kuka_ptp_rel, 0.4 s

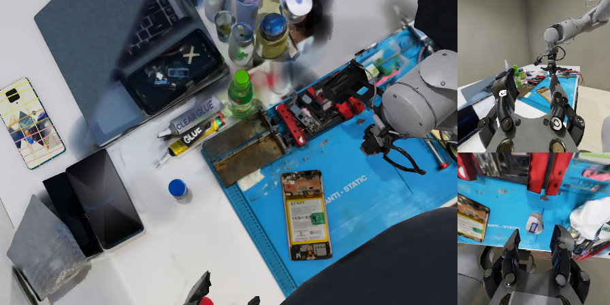R joints -5 -14 -8 -124 -4 40 71, 285 -292 55, 0 0 -100, 19 -98 0, 63. L joints 126 -66 -73 -113 103 -23 56, 190 56 172, 51 -77 39, -81 -58 -7, 65. Camera 214 47 953, 19 -11 -98, -49 -87 0

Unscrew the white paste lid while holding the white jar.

R: PTP_REL {A1 -1.09, A2 -0.55, A3 -0.56, A4 0.79, A5 -0.01, A6 -0.15, A7 -1.61}
R: GRIP(58.2)
L: GRIP(64.2)
